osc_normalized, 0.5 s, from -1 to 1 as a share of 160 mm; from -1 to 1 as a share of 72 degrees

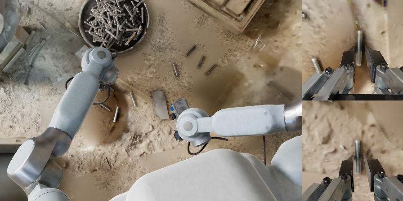R 193 -126 12, 0 -1 -100, 7 -100 1, 16. L 452 68 12, 0 0 -100, 44 -90 0, 15. Camera 106 32 1438, 17 -6 -98, -34 -94 0

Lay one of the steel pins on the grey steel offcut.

[0.003, 0.004, 0.001, -0.001, -0.001, 0.006, 1.00, 0.000, 0.000, 0.000, 0.000, 0.000, 0.000, 0.67]
